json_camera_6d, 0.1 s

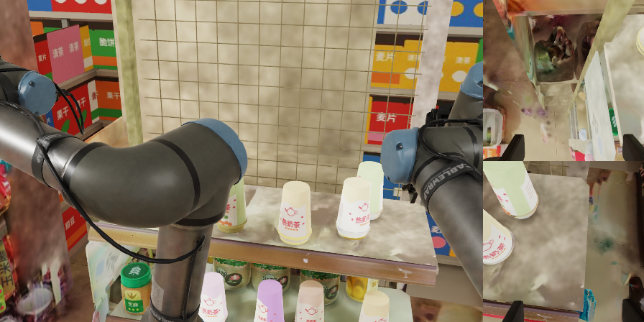R 376 77 977, 4 62 78, 100 5 -9, 88. L -430 6 1164, 20 61 76, 95 9 -31, 88. Camera 883, 0 -92 -40
{"right": {"position": [0.376, 0.077, 0.977], "rotation": [0.090, -0.784, 0.614, 0.995, 0.045, -0.088], "gripper": 0.088}, "left": {"position": [-0.430, 0.006, 1.164], "rotation": [0.259, -0.785, 0.563, 0.945, 0.087, -0.314], "gripper": 0.088}}

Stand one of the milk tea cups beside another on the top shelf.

{"right": {"position": [0.315, 0.052, 1.017], "rotation": [-0.090, -0.795, 0.600, 0.994, -0.039, 0.098], "gripper": 0.088}, "left": {"position": [-0.355, 0.008, 1.149], "rotation": [0.357, -0.794, 0.492, 0.894, 0.137, -0.427], "gripper": 0.088}}
